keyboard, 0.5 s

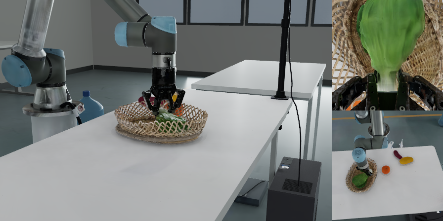R -8 327 1208, -1 100 1, -95 0 -32, 40. Camera 363, 0 24 97, 100 0 0

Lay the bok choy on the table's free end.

> a1 r85 s1 x40
